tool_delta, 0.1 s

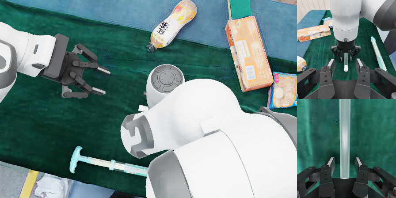R 39 1083 230, 0 100 -1, -20 -1 -98, 42. L -119 881 264, 80 58 -17, -21 0 -98, 42. Camera 1105, 0 97 24, 100 0 0

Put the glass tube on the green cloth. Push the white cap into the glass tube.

R500500471500500500505 L500500500500500500499
